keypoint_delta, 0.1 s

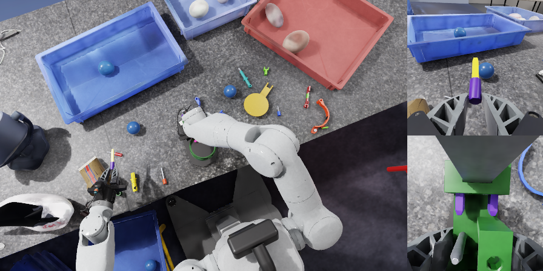R -35 1123 289, -8 99 13, 87 0 50, 44. L -371 1085 128, -2 49 87, 99 -7 7, 15. Camera 1257, 0 97 24, 100 0 0

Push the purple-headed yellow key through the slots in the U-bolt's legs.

R500500500538500522462500478 L513505558539496491568493504
